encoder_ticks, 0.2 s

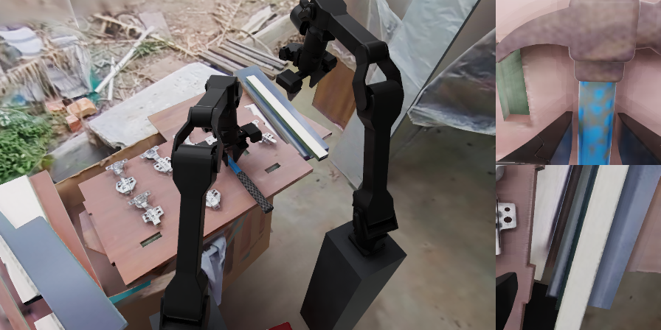R joints -7 111 115 -84 -2 -23, 396 -273 194, 17 2 -98, 27 -96 3, 86. L joints -35 131 114 -74 1 -39, 360 -25 55, -3 -1 -100, 7 -100 1, 21. Camera -237 217 725, 61 -31 -73, -45 -89 0
1969,3315,3358,1095,2024,1789,86,1654,3540,3350,1203,2065,1607,21

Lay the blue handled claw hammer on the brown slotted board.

1969,3315,3358,1095,2024,1789,86,1654,3538,3346,1206,2064,1607,0
